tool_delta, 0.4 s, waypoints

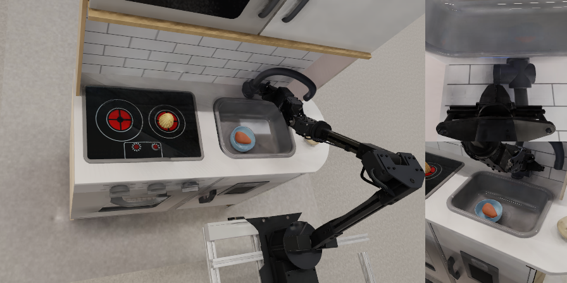R 442 645 491, -11 51 86, -99 0 -12, 3. Camera 700, 36 84 40, 92 -39 0

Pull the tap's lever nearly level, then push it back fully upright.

R500498478500499498499
